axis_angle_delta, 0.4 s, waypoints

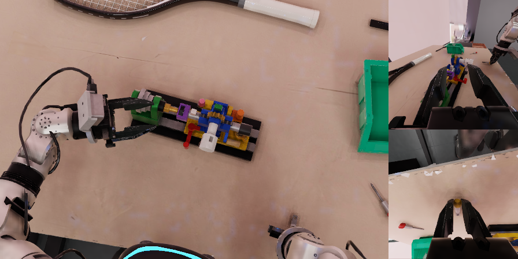R 166 -183 19, 16 -2 -99, 11 99 0, 14. L 311 113 145, 35 -94 3, -94 -35 2, 38. Camera 81 -19 936, 27 6 -96, 22 -98 0

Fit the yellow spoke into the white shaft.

right position: -0.5 1.0 4.6; rotation: 0.67 0.58 -0.47 6.5; gripper: 0.0
left position: 0.0 0.0 0.0; rotation: 0.37 0.15 0.92 0.2; gripper: 3.9
